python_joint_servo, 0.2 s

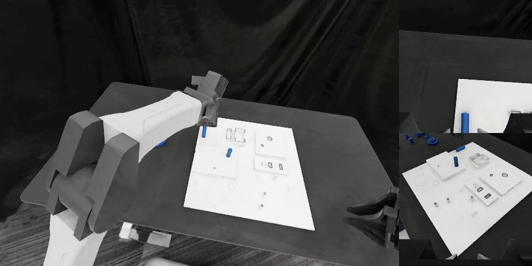R joints -38 94 67 -65 -54 -91, 287 -334 116, 48 64 -59, 79 -61 -2, 30. L joints -22 133 111 -28 -16 -21, 545 62 70, 68 2 -73, 6 -100 3, 39. Camera 128 34 548, 61 6 -79, 17 -98 5
right.servo_j([-0.667, 1.640, 1.170, -1.132, -0.938, -1.581])
right.gripper.move(0.030)
left.servo_j([-0.386, 2.317, 1.938, -0.484, -0.276, -0.360])
left.gripper.move(0.039)

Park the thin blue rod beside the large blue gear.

left.servo_j([-0.390, 2.319, 1.939, -0.490, -0.272, -0.354])
left.gripper.move(0.040)
